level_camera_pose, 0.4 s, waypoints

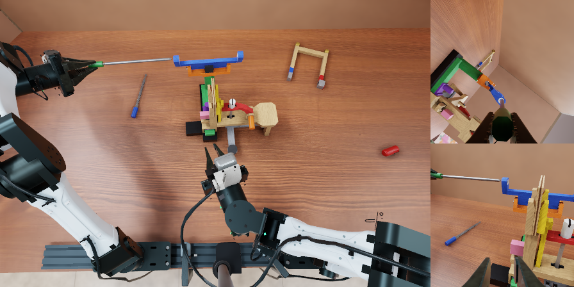R -8 587 175, -37 7 93, 93 -1 37, 20. L -319 587 404, 80 32 51, -5 -80 59, 14. Camera 787, 0 95 31, 100 0 0
R498647294463507593593499537020 L420647351580532551495420559014

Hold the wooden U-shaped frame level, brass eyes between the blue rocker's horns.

R498647294463507593593499537021 L421646351580533551495419559000
